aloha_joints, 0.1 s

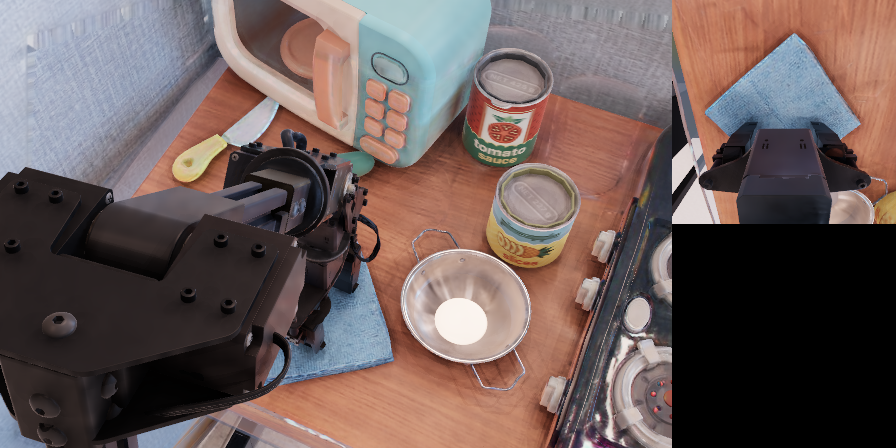R joints 5 14 32 1 43 -82, 280 21 21, 1 0 -100, 100 -8 1, 51. Camera -2 -101 585, 52 21 -83, 37 -93 0
[0.086, 0.245, 0.550, 0.015, 0.751, -1.438, 0.92]

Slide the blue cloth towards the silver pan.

[0.050, 0.242, 0.571, 0.002, 0.740, -1.438, 0.93]
